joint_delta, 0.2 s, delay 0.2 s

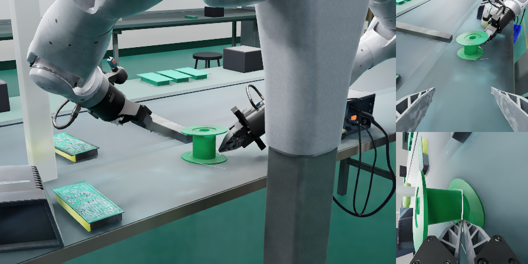R joints -68 -32 4 -121 114 -11 -15, 235 18 28, 38 70 -60, -12 -61 -79, 0. L joints 8 24 26 -118 -40 -7 -50, 223 276 138, 27 -70 -67, -93 -36 0, 82. Camera -643 759 460, 76 -57 -32, -60 -80 0

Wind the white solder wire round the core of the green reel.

R474485495486495441483499 L500500500500500500500501
